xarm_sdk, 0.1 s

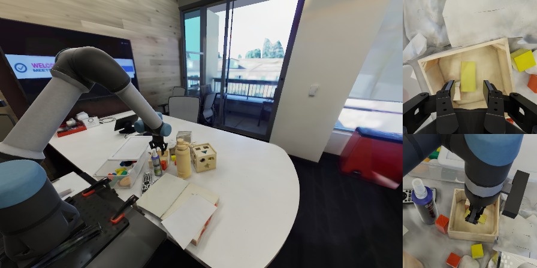R 606 163 78, -7 3 -100, 36 -93 -5, 42. Camera 12 -535 646, 78 45 -43, 49 -87 0
arm.set_servo_cartesian([606.0, 162.8, 77.6, -177.1, 3.1, 21.1])
arm.set_gripper_position(420)

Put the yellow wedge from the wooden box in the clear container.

arm.set_servo_cartesian([603.4, 163.6, 60.0, -177.0, 3.0, 21.1])
arm.set_gripper_position(418)
